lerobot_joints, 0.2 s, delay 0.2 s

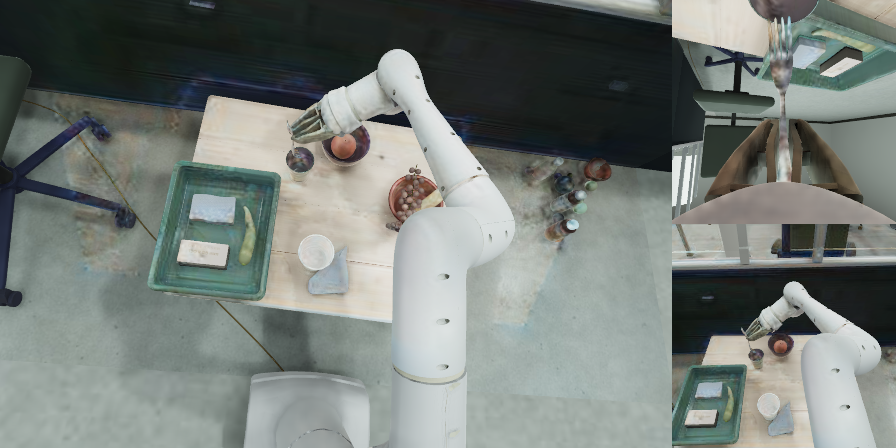R joints 8 66 28 36 33 83 -93, 688 106 244, -28 80 -53, -94 -34 -1, 9. Camera 238 90 1054, 29 -10 -95, 6 -99 13
{"j1.pos": 8.0, "j2.pos": 65.8, "j3.pos": 28.3, "j4.pos": 36.0, "j5.pos": 33.4, "j6.pos": 82.8, "j7.pos": -92.8, "grip.pos": 5}

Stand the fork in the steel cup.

{"j1.pos": 7.9, "j2.pos": 73.7, "j3.pos": 29.7, "j4.pos": 32.7, "j5.pos": 30.5, "j6.pos": 81.5, "j7.pos": -96.7, "grip.pos": 0}
